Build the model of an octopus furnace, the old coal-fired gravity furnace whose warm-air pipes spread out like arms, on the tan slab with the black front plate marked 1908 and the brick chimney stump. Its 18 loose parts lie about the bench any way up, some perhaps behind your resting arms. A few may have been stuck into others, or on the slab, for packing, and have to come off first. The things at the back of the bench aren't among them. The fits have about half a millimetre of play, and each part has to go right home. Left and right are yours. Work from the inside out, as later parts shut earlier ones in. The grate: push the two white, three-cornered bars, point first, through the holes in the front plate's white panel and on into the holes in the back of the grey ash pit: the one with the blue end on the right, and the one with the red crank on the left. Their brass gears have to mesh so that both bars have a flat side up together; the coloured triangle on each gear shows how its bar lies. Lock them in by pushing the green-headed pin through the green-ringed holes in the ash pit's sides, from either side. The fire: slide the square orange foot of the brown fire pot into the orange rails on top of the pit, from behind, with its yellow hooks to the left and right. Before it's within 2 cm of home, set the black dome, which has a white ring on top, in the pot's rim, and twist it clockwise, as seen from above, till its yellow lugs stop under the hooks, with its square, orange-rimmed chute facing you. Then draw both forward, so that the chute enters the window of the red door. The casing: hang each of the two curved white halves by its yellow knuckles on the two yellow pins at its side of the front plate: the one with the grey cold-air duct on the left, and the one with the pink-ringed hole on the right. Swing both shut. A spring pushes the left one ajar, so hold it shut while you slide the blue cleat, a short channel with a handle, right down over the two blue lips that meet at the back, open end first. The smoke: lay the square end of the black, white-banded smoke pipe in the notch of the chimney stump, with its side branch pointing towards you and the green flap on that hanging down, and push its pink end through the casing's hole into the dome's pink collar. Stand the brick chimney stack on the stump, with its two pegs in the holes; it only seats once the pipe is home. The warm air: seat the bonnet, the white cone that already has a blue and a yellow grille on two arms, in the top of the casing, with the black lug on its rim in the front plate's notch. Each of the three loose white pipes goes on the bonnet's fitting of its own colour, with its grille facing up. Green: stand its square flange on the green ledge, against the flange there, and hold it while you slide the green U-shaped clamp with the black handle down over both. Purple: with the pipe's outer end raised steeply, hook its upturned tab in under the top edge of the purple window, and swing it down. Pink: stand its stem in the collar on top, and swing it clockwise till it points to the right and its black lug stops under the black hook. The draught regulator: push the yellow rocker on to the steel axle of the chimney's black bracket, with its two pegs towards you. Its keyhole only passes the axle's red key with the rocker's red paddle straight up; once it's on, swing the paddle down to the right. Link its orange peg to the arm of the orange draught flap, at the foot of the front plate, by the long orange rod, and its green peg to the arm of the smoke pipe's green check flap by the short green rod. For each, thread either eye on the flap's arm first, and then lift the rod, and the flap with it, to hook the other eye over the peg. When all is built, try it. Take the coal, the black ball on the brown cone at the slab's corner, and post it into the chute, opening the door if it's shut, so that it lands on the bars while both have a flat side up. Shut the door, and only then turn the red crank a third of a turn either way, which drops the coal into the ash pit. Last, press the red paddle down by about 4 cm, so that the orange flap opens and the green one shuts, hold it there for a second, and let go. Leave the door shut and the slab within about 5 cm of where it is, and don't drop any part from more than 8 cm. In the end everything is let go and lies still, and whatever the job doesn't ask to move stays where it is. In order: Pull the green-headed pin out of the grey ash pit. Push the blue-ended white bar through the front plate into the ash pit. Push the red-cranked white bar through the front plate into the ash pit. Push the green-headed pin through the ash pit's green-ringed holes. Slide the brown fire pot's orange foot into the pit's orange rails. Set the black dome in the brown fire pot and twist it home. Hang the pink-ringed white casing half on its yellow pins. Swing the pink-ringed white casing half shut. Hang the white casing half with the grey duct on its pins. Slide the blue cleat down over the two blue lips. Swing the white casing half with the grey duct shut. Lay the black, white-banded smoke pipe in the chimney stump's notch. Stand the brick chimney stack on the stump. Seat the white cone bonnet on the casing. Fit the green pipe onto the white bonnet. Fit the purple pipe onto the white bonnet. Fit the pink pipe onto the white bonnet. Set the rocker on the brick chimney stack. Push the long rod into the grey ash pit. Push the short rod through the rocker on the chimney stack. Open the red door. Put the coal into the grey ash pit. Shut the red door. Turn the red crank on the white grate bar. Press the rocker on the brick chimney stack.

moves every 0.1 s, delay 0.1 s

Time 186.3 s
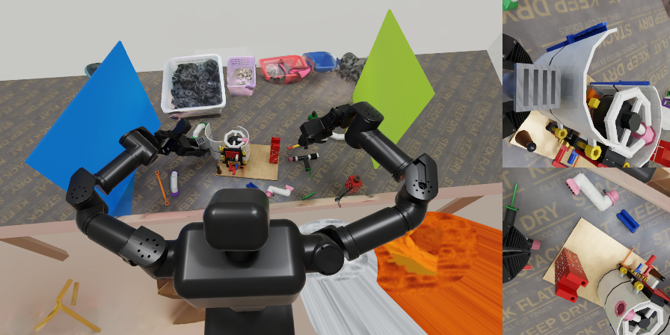C560 R550739415460591512460471587000e614681330 L445768428562572531545500411034e373704334

L500505500
L500505500
L499505500
L499505500
L500505500
